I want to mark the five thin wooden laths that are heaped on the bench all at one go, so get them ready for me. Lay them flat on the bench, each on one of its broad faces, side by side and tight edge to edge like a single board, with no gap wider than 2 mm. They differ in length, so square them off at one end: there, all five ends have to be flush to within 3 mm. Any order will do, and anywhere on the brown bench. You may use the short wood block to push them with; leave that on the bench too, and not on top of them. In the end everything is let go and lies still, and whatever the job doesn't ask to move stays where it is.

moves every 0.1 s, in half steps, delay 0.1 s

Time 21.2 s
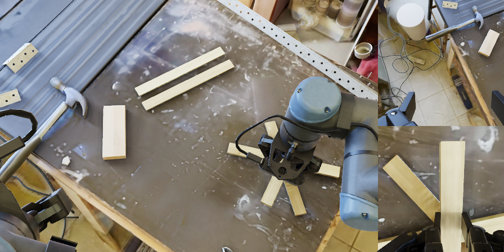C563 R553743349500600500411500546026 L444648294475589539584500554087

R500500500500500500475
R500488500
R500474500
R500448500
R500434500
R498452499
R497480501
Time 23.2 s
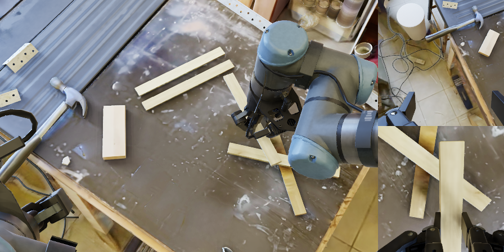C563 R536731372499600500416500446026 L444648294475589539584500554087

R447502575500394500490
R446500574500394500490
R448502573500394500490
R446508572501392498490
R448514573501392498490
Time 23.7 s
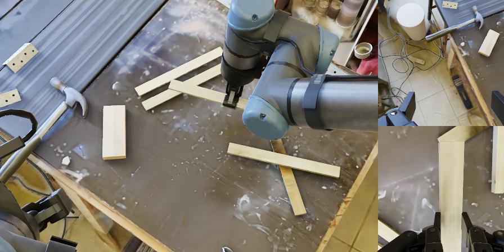C563 R524731389499600500486500401026 L444648294475589539584500554087

R449532571501394498490
R453544568500398500490
R467560546500434500490
R480562528500466500490
R494554508500494500490
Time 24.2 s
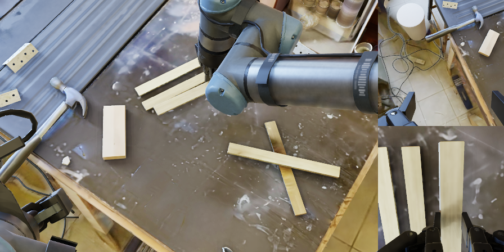C563 R515741402500600501548501412026 L444648294475589539584500554087

R498544504
R503528499
R503524499
R503512499
R501508498
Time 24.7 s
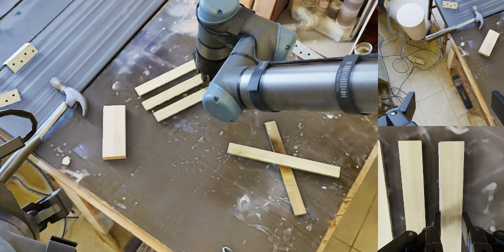C563 R514748403499600501549501413026 L444648294475589539584500554087

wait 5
R502500501
R504500502
R504500502500500500514
R504500502500500500505
R501498503500500500505
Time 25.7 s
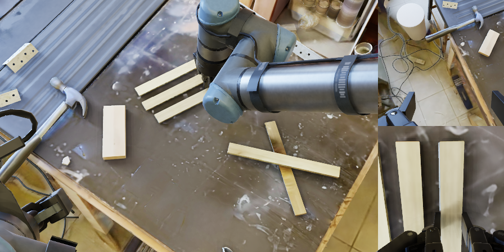C563 R515748402500600500549500413032 L444648294475589539584500554087

hold
R500474500
R500450500
R511408485500512500511
R523386471500524500511
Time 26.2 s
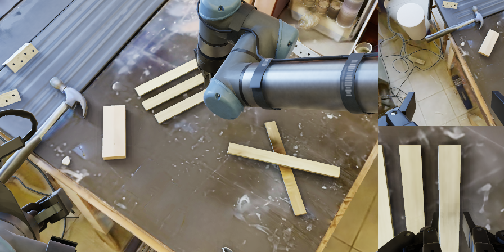C563 R516741402500600500548500412031 L444648294475589539584500554087

R549386437500540500510
R569406413500546500500
R588434391500550500500
R591450386499550502500
R595466381500550500500
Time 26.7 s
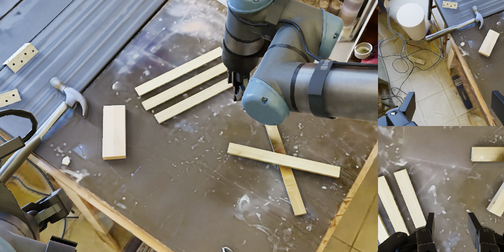C563 R531721383500600500515500401042 L444648294475589539584500554087

R594470380500550500500
R594474383500548500500
R590476388502546501500
R570482411500532500500
R553486434500520500500
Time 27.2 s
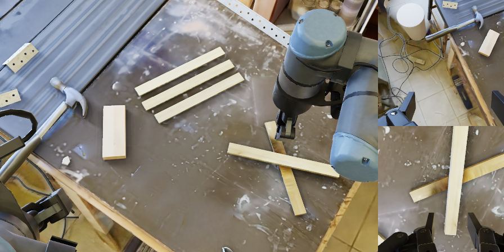C563 R552715357500600500478500402042 L444648294475589539584500554087

R526494468500508500500
R511496485
hold
hold
hold
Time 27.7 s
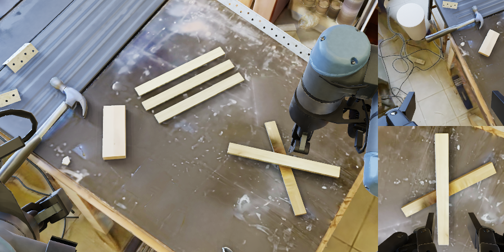C563 R555714353500600500474500403042 L444648294475589539584500554087

R511518501
R520536500
R531570504
R536586504
R533600505
R523596502
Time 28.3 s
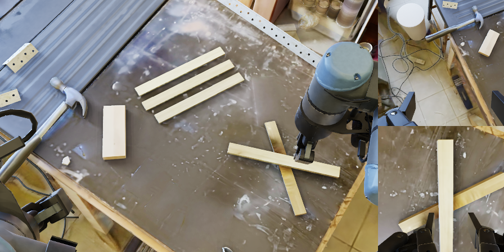C563 R561729353500600500475500403042 L444648294475589539584500554087

R511580501
R506564501
R502544501
R502534501
R500522500
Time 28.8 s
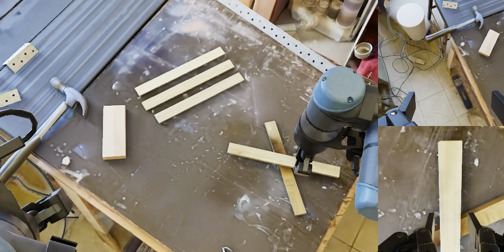C563 R563743353500600500475500403042 L444648294475589539584500554087

R500518500
R500510500500498500460
R500504500500498500460
R500500500500498500461
R500500500500500500474
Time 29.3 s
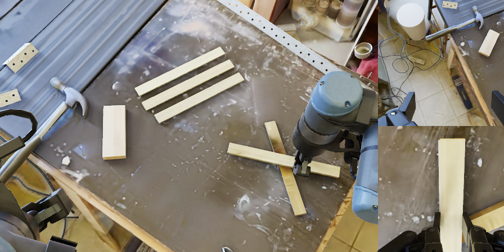C563 R563745353500600500475500403026 L444648294475589539584500554087

R500500500500500500474
R500500500500500500474
R500486500
R500474500
R498448499
R497434501
R497450501
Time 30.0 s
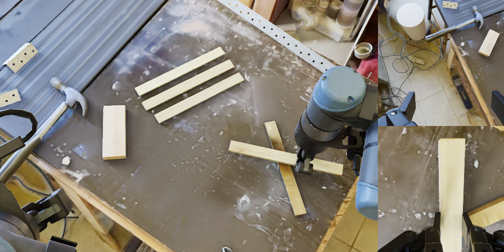C563 R563738353501600500475500403026 L444648294475589539584500554087

R497480501
hold
hold
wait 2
R484496515500494500490
R466490530500490500490
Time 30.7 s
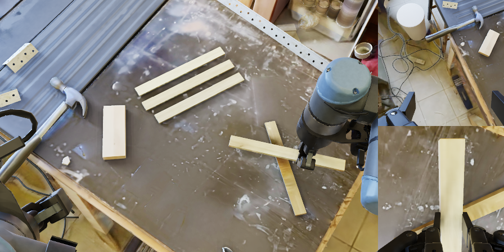C563 R562735354500600500476500403026 L444648294475589539584500554087

R432486561499470502490
R413488578499456502490
R396494595500442500490
R392496598500442500490
R389502600500440500490
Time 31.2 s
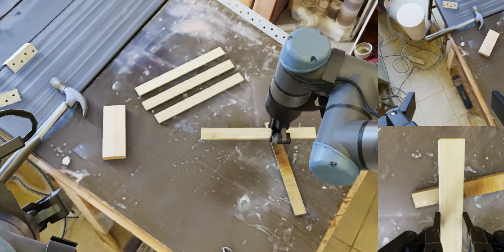C563 R543733371500600500510500401026 L444648294475589539584500554087

R389504600500440500490
R398520591500444500490
R408534583500450500490
R441550554500470500490
R465552532500486500490
